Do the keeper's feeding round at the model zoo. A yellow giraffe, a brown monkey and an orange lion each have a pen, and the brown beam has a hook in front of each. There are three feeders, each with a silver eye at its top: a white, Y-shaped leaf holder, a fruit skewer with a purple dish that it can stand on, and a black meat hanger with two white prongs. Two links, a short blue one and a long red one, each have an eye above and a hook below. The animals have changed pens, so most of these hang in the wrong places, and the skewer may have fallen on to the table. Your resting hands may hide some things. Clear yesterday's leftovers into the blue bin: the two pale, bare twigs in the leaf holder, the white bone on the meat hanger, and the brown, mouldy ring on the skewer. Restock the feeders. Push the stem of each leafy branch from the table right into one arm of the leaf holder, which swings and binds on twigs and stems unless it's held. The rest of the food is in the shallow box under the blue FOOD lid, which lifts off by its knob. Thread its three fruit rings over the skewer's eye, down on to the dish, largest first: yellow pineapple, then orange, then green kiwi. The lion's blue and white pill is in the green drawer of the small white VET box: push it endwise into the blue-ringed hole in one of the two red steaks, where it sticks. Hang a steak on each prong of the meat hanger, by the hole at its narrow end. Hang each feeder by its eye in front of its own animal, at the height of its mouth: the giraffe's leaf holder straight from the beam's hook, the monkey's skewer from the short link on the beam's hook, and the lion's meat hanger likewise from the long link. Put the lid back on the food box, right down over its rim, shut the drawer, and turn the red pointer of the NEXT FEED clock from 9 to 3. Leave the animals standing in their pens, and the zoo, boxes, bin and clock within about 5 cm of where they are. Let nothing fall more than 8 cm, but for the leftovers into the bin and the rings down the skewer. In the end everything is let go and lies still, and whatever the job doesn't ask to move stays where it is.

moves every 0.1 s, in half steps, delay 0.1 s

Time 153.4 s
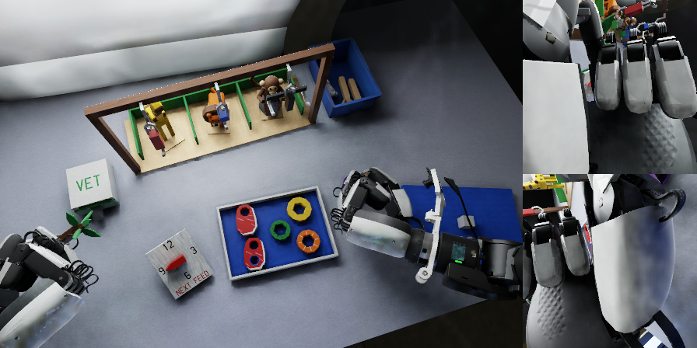C568 R541643309492549587600501509012 L421619276465557574591505540012

hold
R500502498500500500532
R500502498500500500532
R500502498498500500523
R500502500500500500514
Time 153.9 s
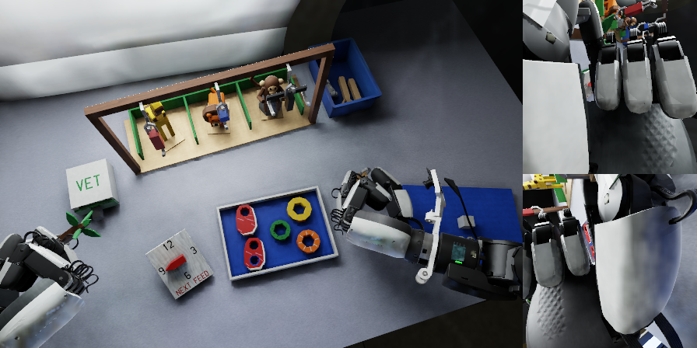C568 R542644309492549587600501508029 L421619276465557574591505540012

R500500500500500500509
R500500500500500500507
R500500500500500500506
R500500500500500500505
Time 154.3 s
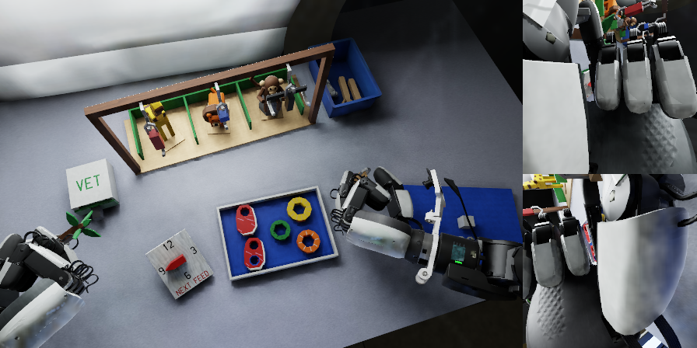C568 R542644309492549587600501509034 L421619276465557574591505540012

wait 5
R498506500488500498507
R498512500474500497507
R499510504471498494510
R500506508472498495509
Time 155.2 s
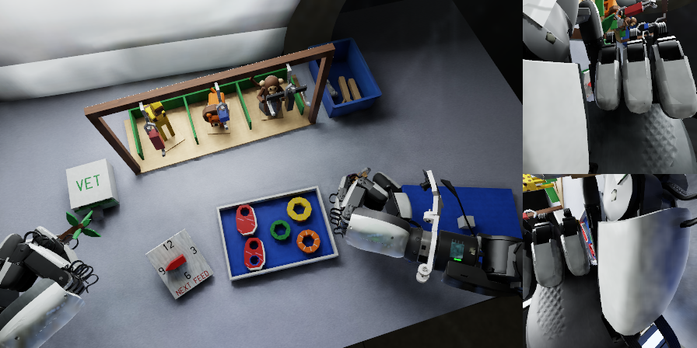C568 R542647308493561579600501508036 L421619276465557574591505540012

R504506511473500493510
R504506513475500493509
R502504513487500495508
R504506513498500498506
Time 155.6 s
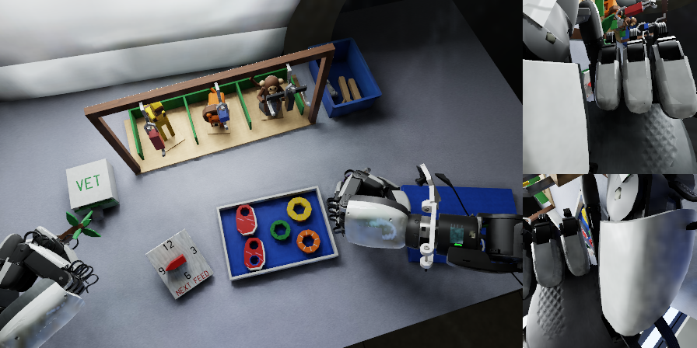C568 R541650308495577564600500508043 L421619276465557574591505540012

R501512504500500500505
R500516500498500500505
R497516495
R498514498
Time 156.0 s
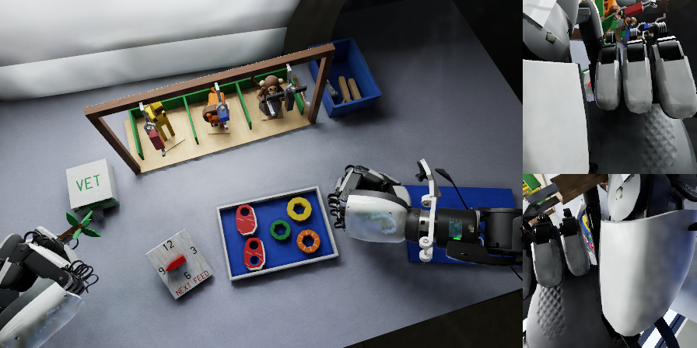C568 R542651310495577564600500508044 L421619276465557574591505540012

R500512498
R500510498500500500474
R498504498500500500474
R498502498500500500482
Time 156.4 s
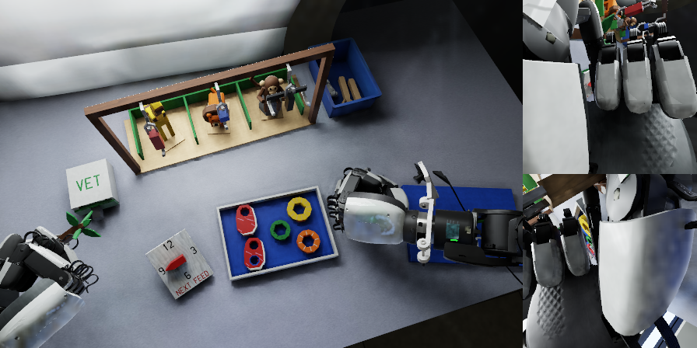C568 R542653309495577564600499508035 L421619276465557574591505540012

R498502500500500500489
R498500500500500500489
R500500498500498500489
R500500500
R500500500
hold
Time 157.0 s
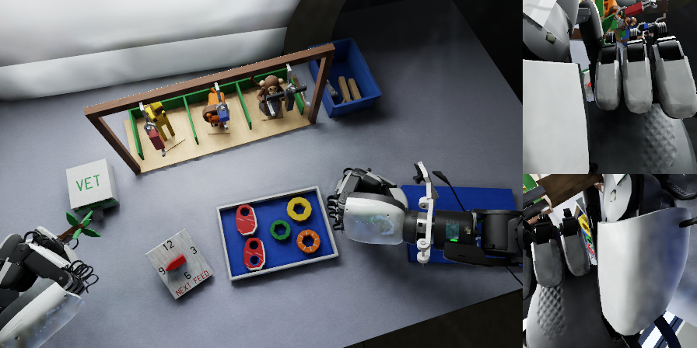C568 R542653309495577564600500508035 L421619276465557574591505540012

hold
R500472500
R500444500
R502428502
R500424508
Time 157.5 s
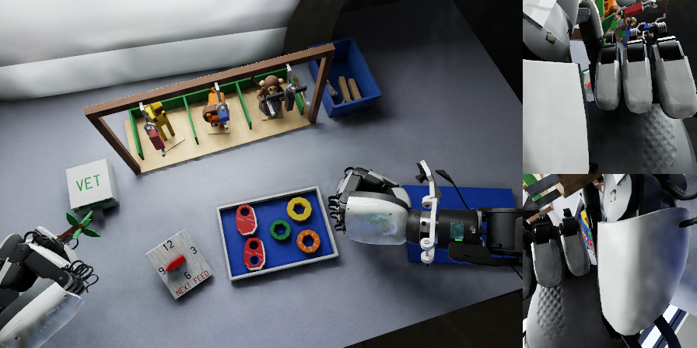C568 R541647308494578563600500509035 L421619276465557574591505540012

R503432507
R503436505
R503434505
R503430505
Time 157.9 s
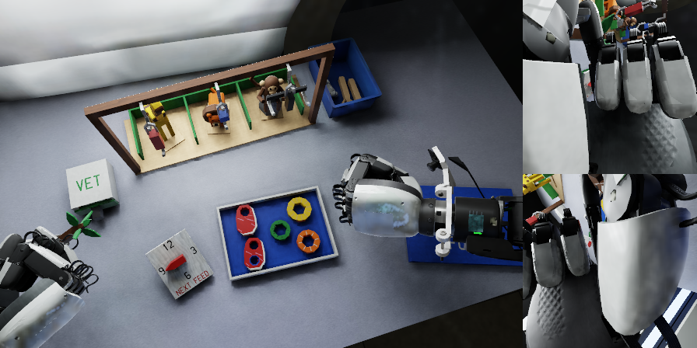C568 R541636308495578562600500509035 L421619276465557574591505540012

R502444535506498501490
R500460565508494501490
R502474564508494501490
R501486571510494502490
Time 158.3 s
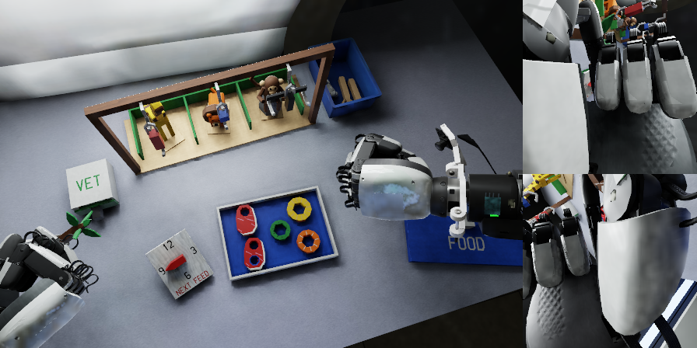C568 R542628316493577564599499512035 L421619276465557574591505540012

R496496575506490501490
R493502582506490501490
R494498562507494503490
R493500560506494503490
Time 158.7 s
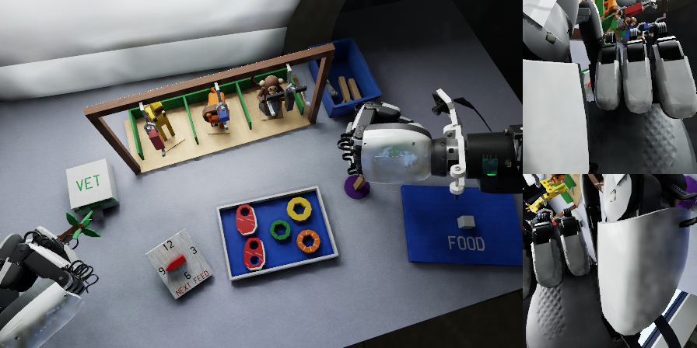C568 R542628329489575566599499517035 L421619276465557574591505540012

R492504564504490501490
R491502580507488503490
R495500560506494503490
R493506558506494501490
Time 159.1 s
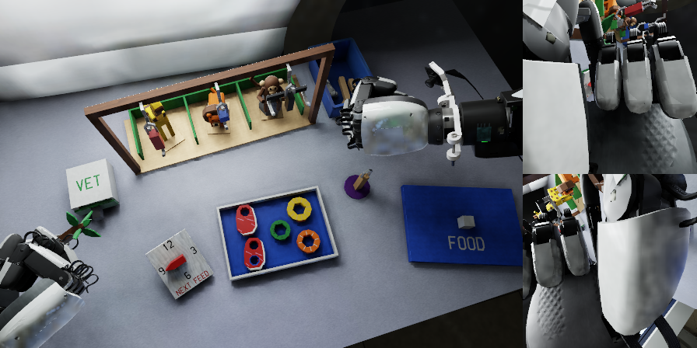C568 R542629341485573567597499522035 L421619276465557574591505540012

R489508559504490501490
R488510563504490503490
R490506553506494503490
R489514537
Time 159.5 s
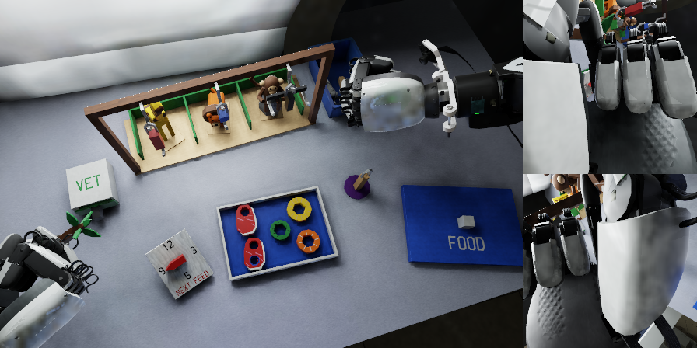C568 R541630349481572567596499528035 L421619276465557574591505540012

R487520524
R488520520
R491518517
R493516513
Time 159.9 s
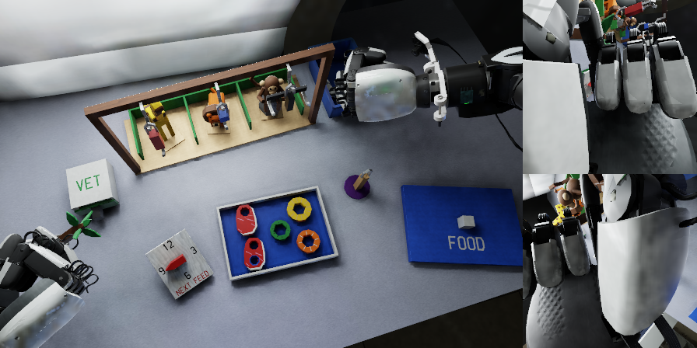C568 R539633355480571568596500529035 L421619276465557574591505540012

R496514511
R496512509
R496512511
R496512509
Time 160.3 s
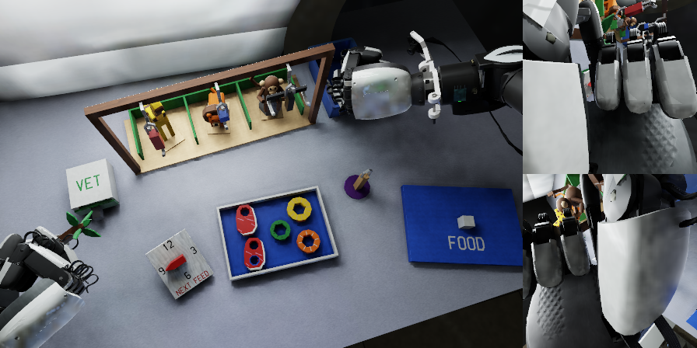C568 R539635357480571568596500529035 L421619276465557574591505540012

R497508506
R498504500
hold
hold
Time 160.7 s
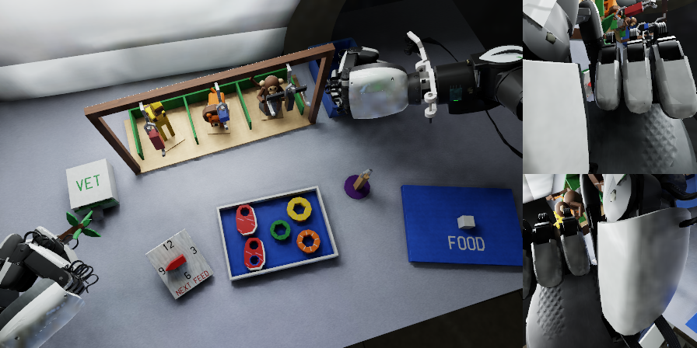C568 R539636358480571568596500529035 L421619276465557574591505540012

R500500500498500498522
R500500500498500498522
R500498502500500500514
R500496502500500502510
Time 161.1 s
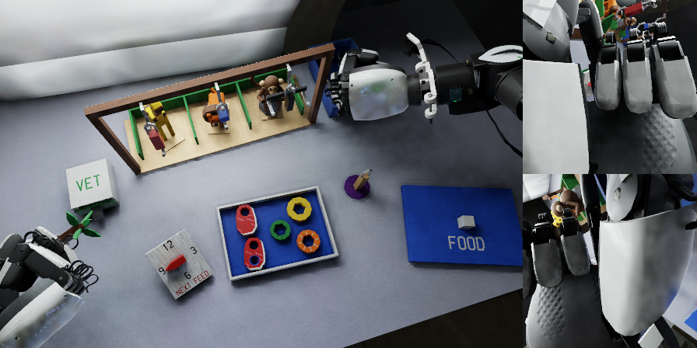C568 R539637357480572567596499529043 L421619276465557574591505540012

R498500500500500500507
R500500500500500500505
R500500500500500500505
R500500500500500500505
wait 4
R506474481
R510448459
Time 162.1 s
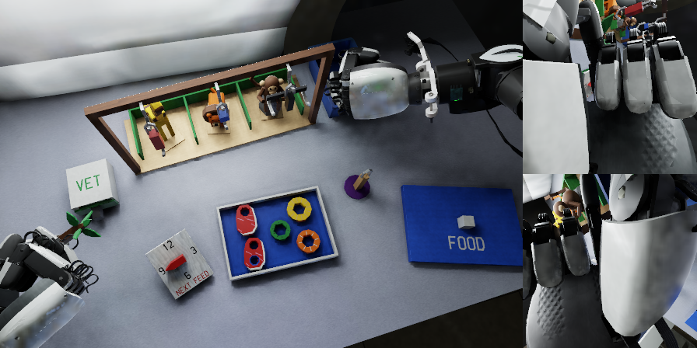C568 R538636357481572567596499529047 L421619276465557574591505540012

R507432438506498503496
R510430435511500504500
R494438424511500504486
R473440418513500507488
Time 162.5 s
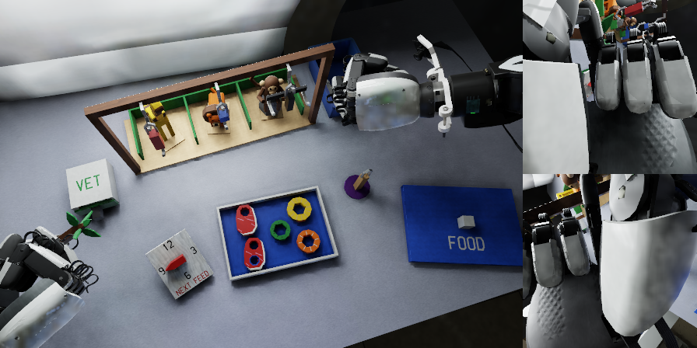C568 R537624345478566571595499530044 L421619276465557574591505540012

R461448426513500507486
R458460433509498504491
R461468446507500503495
R452476452507500503500
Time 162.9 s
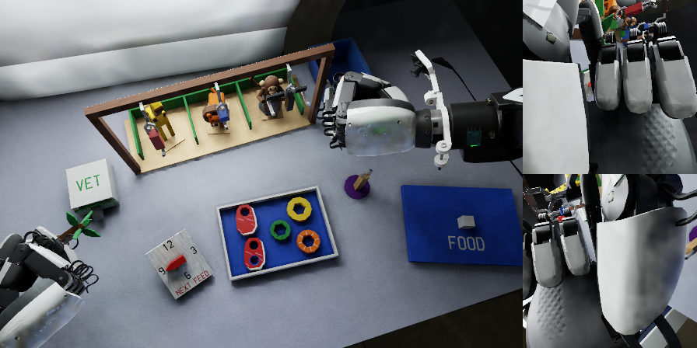C568 R528616333474559577595500532031 L421619276465557574591505540012

R449486458507500503500
R449492460506498503500
R459496468502498502500
R464496477504500503500
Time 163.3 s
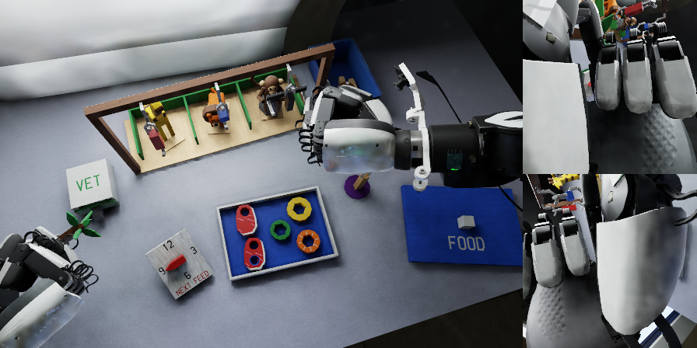C568 R521614327474555580595500531031 L421619276465557574591505540012

R466498484
R470502484502498500500
R474500487
R477500492
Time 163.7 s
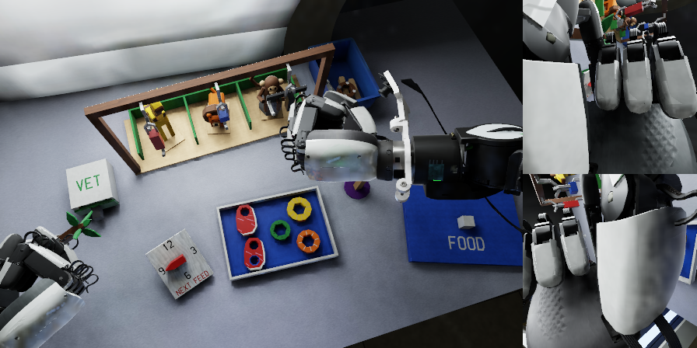C568 R516613325473552581595500531031 L421619276465557574591505540012

R481500492502500500500
R481500492
R481500490
R481500490502500502500
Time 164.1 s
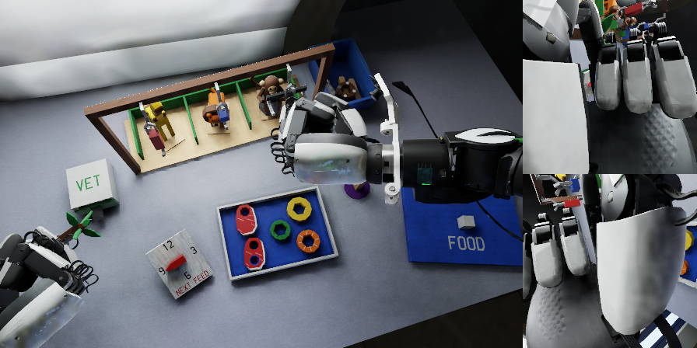C568 R513613324474551582595499531031 L421619276465557574591505540012

R487500493
R493504493
R499504496
R500504498
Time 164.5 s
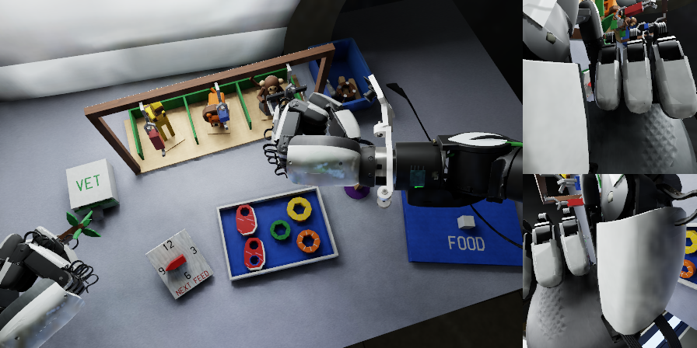C568 R511612323473550583595500531031 L421619276465557574591505540012

hold
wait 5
R496506511
R494512523
R493514527
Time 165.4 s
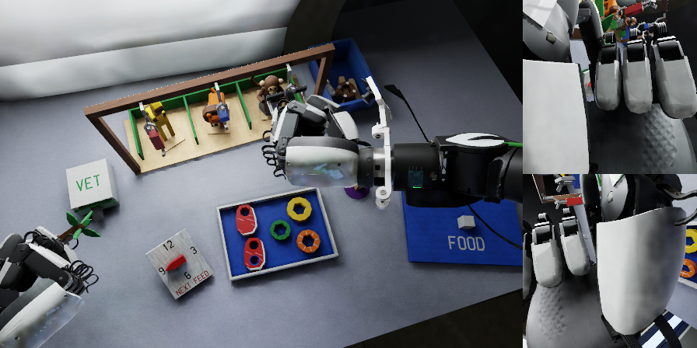C568 R510614324473551582595501531031 L421619276465557574591505540012

R496508520
R495508513
R496508511
R495508515
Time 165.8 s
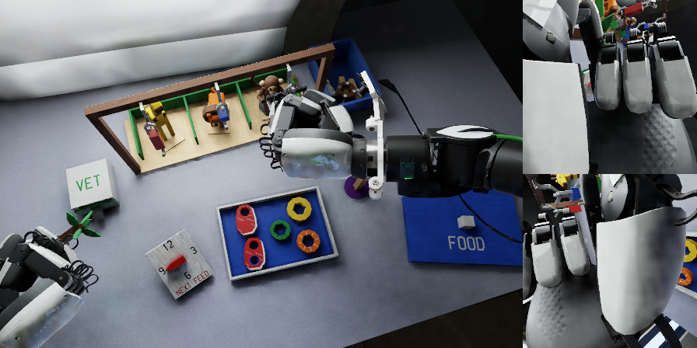C568 R510616327473551582595500531031 L421619276465557574591505540012

R497508516
R495508515
R498504510
R499504508
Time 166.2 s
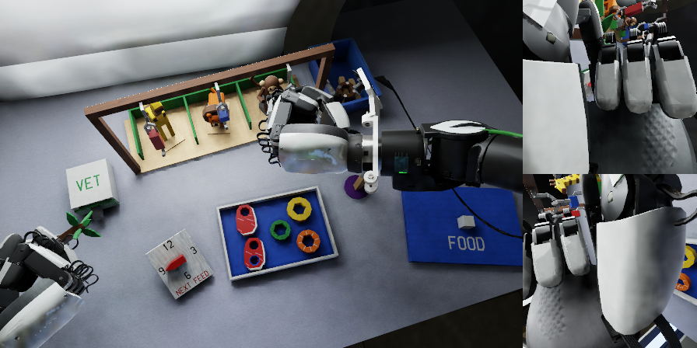C568 R509617330473551582595500531031 L421619276465557574591505540012

R499502508
R499502506500500498471
R499500504500500498471
R499498504500500500484
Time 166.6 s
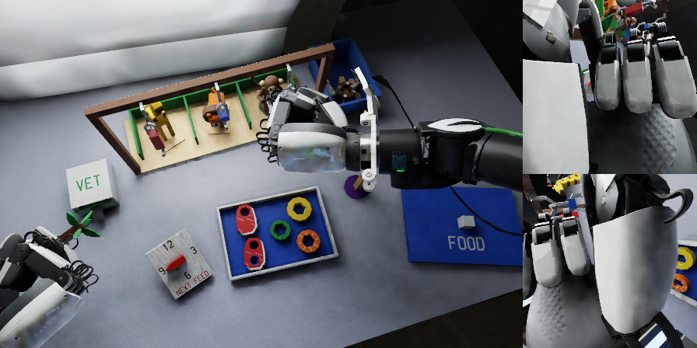C568 R509618330473551582595500531013 L421619276465557574591505540012

R499496504500500500495
R500496502502500500495
R500498502502500500495
hold
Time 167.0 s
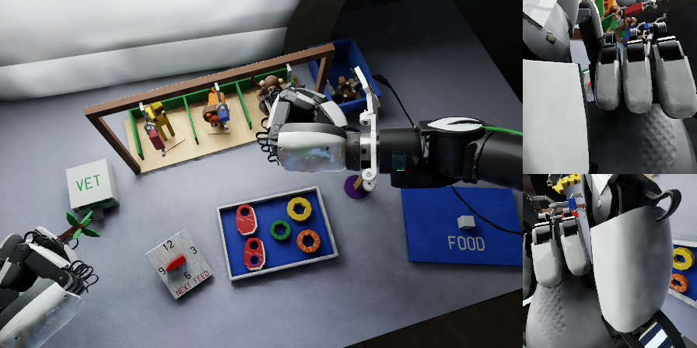C568 R509618330473551582595500532009 L421619276465557574591505540012

hold
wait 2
R502492498
R505484497
R507474487
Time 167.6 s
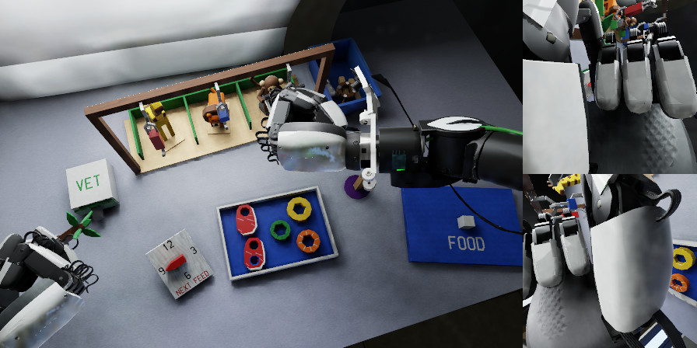C568 R509617330473551582595500531009 L421619276465557574591505540012

R510470479
R516476460
R522482447
R497488442495502493495
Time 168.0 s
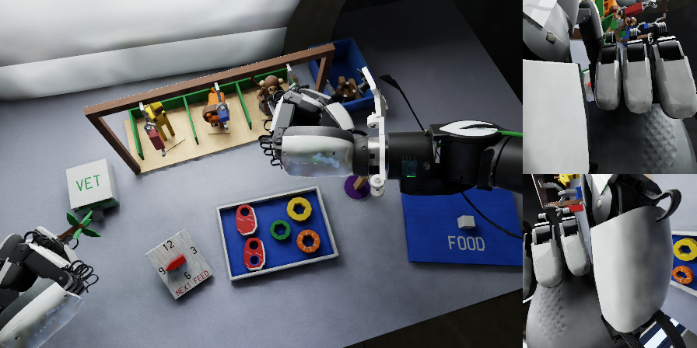C568 R510612324472550582595500532009 L421619276465557574591505540012

R472492444492502486495
R443490459498500489495
R423492463499498494495
R418500468497500493495
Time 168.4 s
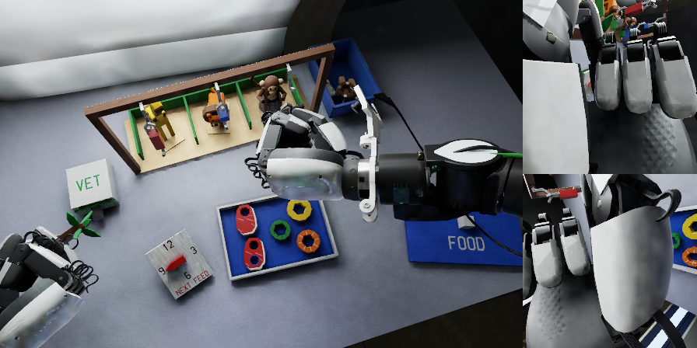C568 R504613317480556580596493529009 L421619276465557574591505540012

R441498477
R439500478502500498495
R433512477501504496495
R425516476499506494495
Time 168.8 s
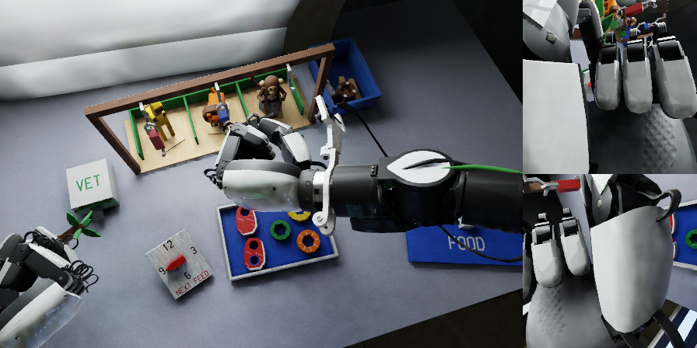C568 R495614314484557581596490527009 L421619276465557574591505540012

R419522466500504498495
R420528463502504502495
R423532465503506505495
R423530465511502508495
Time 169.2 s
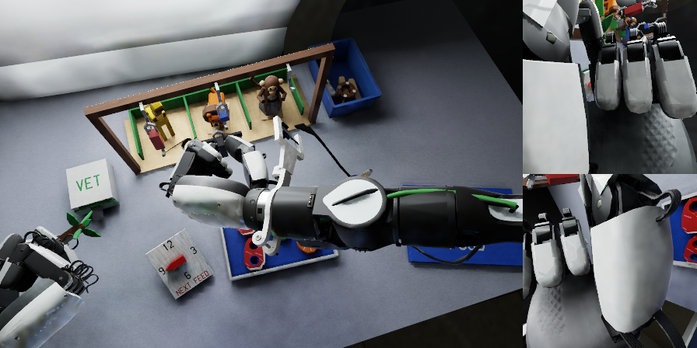C568 R481619309490558581597490520009 L421619276465557574591505540012

R427540458509502508495
R433546457505504507495
R455532469
R461530479501502506495
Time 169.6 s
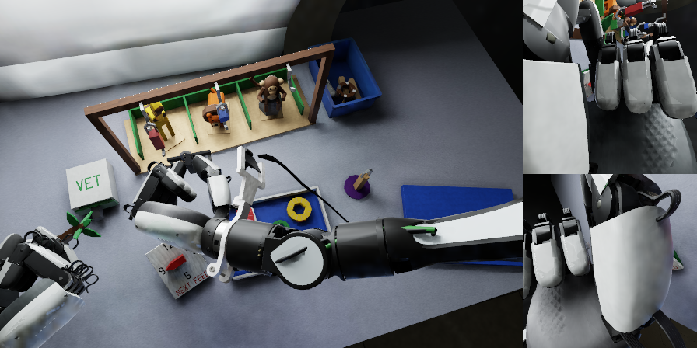C568 R469626303489554583598493517009 L421619276465557574591505540012

R465532489504504511495
R468530498506504509495
R474530495503502505495
R479518502
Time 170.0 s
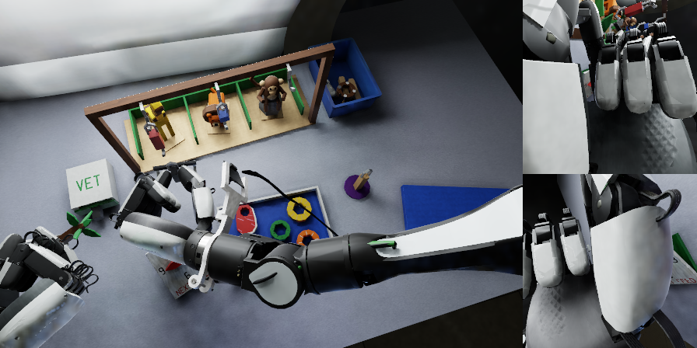C568 R464630303488552585599499515009 L421619276465557574591505540012

R488508512
R493502517
R494500519
R494498519
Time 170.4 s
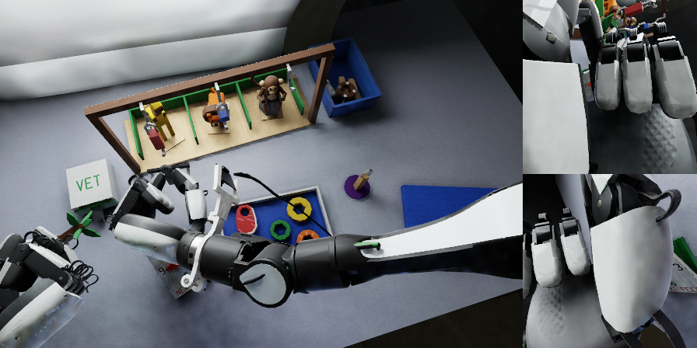C568 R462632304488552585599499515009 L421619276465557574591505540012

R495498517
R493500515
R494498511
R497498506
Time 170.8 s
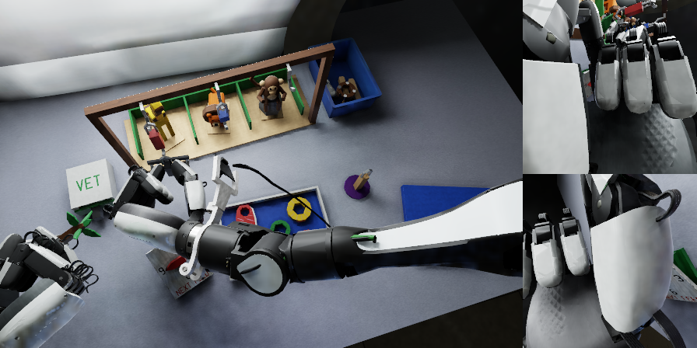C568 R461632308488552585599499514009 L421619276465557574591505540012

hold
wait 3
R497500506
R494502511
R496504511
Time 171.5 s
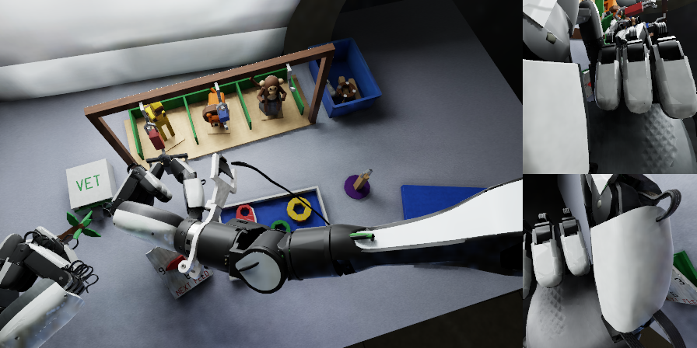C568 R461632308488552585599499514009 L421619276465557574591505540012

R496504511
R494506511
R494504509
R496506509
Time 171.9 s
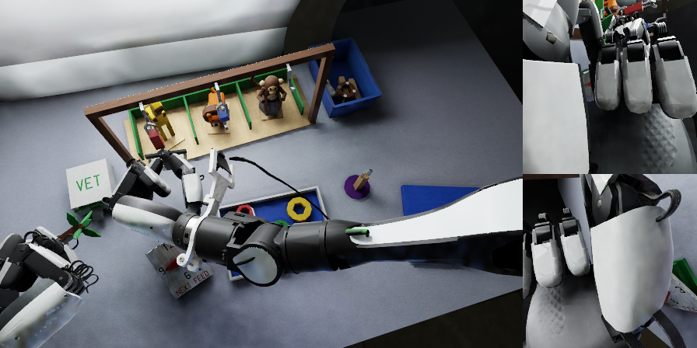C568 R460633311488551585599499514009 L421619276465557574591505540012

R496508509
R498508510
R499512508
R499514508
